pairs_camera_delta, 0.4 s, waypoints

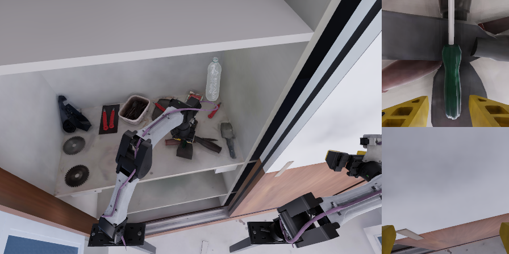R 506 87 669, -2 -39 92, 100 3 4, 94. L -31 57 959, 2 50 87, 96 22 -15, 37. Camera 906, 1 -57 -82

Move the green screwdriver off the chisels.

R: position x=+0 y=+0 z=+0 | L: position x=+4 y=+10 z=+22 rotation rx=+0.5 ry=+0.5 rz=+0.5 grip=+1
